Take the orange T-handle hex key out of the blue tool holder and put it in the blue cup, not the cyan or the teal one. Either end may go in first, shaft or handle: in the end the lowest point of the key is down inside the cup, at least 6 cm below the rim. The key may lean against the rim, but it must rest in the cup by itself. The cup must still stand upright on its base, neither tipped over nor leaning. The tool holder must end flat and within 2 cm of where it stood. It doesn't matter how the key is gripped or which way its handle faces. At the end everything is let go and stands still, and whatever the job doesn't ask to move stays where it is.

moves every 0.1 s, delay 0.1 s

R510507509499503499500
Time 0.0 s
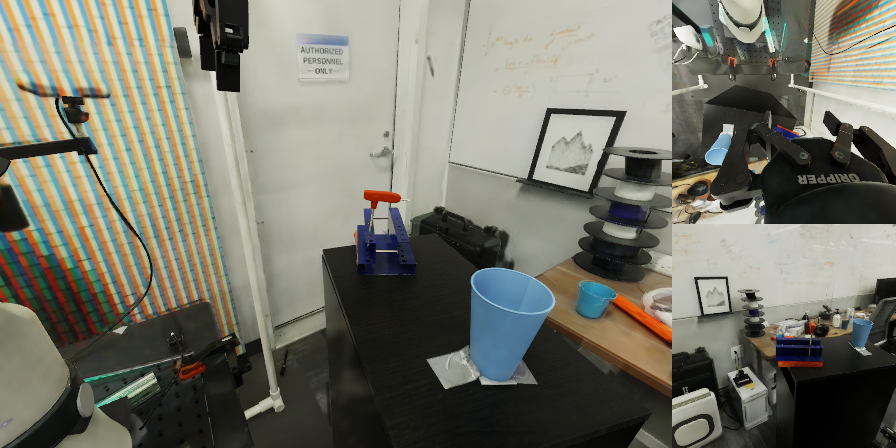C524 R465497342481597518453475585087e377447267

R520514517498506499500
R535524531496511498500
R545533541494514498500
R551539547492517498500
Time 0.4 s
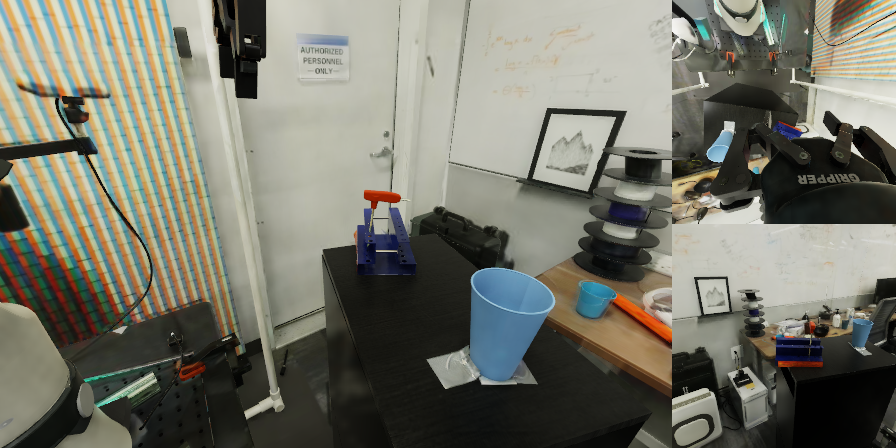C524 R472501348486597518459478588087e381444271

R555540549492518498500
R557538549492518498500
R559535549492518498500
R560533549492518498500
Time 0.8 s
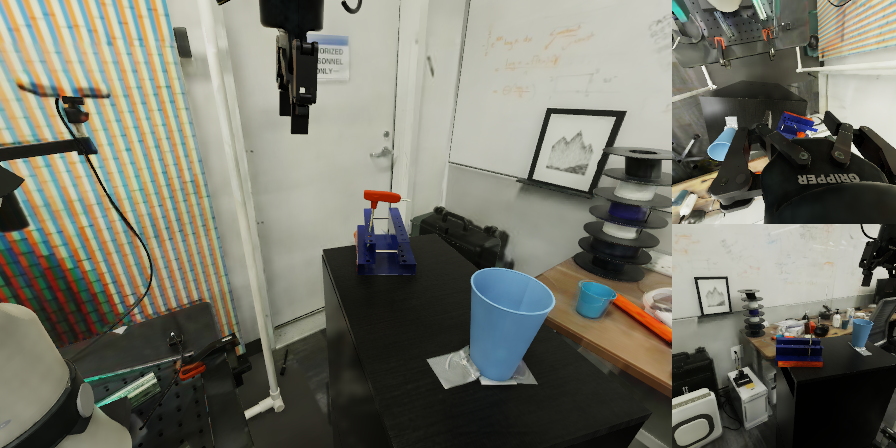C524 R486514362491599513474485595087e394436283

R562533548492518497500
R563533549492518497500
R563534549492518497500
R559532547493517498500
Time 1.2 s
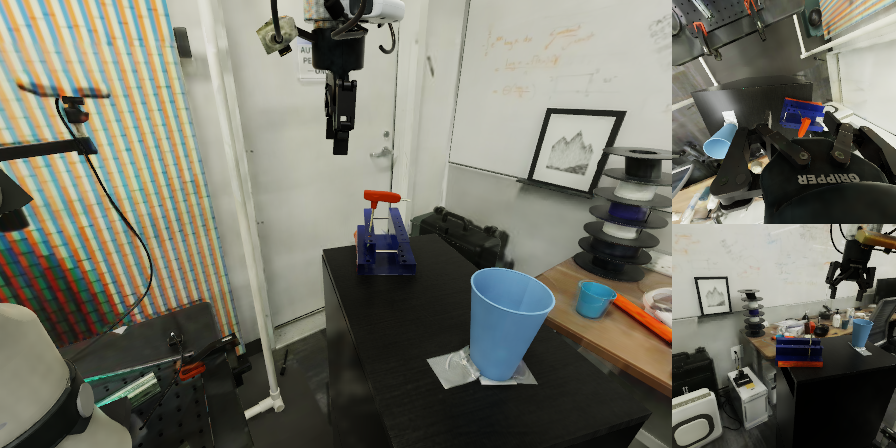C524 R502525375496600507490493599087e412433296

R555529544493516498500
R547524538495513498500
R541519533496511498500
R533514526497508498500
